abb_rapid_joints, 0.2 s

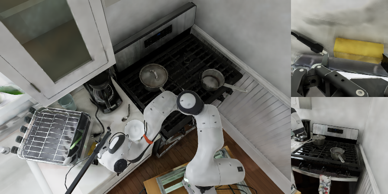R joints -17 73 74 -130 -135 118 80, 372 527 33, 56 41 -72, -72 66 -19, 88. Camera 50 316 1198, 41 -16 -90, -37 -93 0
MoveAbsJ [-17.2,72.9,73.9,-129.7,-135.4,117.5,79.9], vmax, fine, tool0;
g_MoveTo 88.4;

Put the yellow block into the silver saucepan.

MoveAbsJ [-19.2,76.5,71.8,-126.7,-136.8,125.5,79.4], vmax, fine, tool0;
